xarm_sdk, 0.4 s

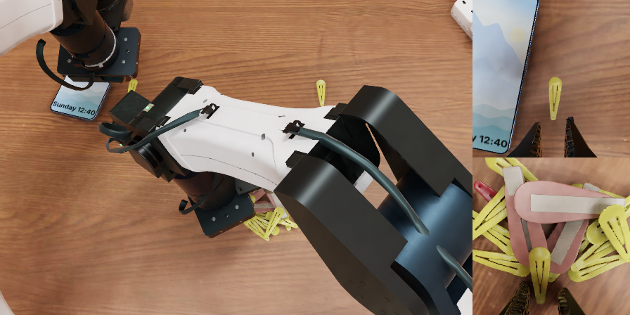R 248 39 14, 6 -17 -98, -89 -46 2, 21. L 430 210 59, 25 0 -97, 0 -100 0, 15. Camera -6 -24 699, 44 8 -90, 7 -100 -6
right.set_servo_cartesian([248.2, 39.3, 14.1, 178.7, -10.2, -62.4])
right.set_gripper_position(186)
left.set_servo_cartesian([430.0, 209.9, 59.5, 179.8, -14.4, 0.2])
left.set_gripper_position(130)

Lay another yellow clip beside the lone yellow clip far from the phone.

right.set_servo_cartesian([248.9, 37.8, 12.2, 178.8, -10.9, -62.3])
right.set_gripper_position(0)
left.set_servo_cartesian([430.1, 209.8, 59.6, 179.8, -14.4, 0.2])
left.set_gripper_position(121)
